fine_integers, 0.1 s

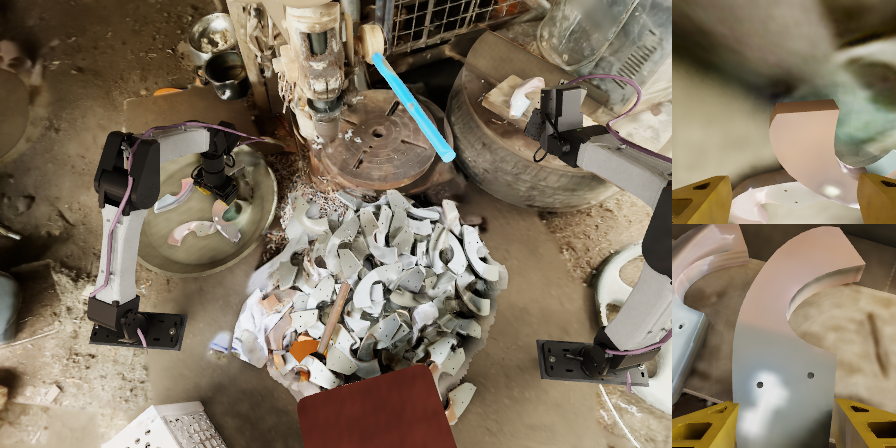R 532 -433 268, 73 -31 -61, -36 -93 4, 38. L 392 423 66, -18 22 -96, -43 -89 -12, 56. Camera -81 0 1021, 39 7 -92, 7 -100 -4
53158,-43309,26818,26158,-4564,12669,3825,39245,42344,6611,-28760,6335,3361,5607

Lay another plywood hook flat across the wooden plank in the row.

54258,-43183,27315,26226,-4712,13199,0,39285,42055,5303,-28442,6331,3133,5620
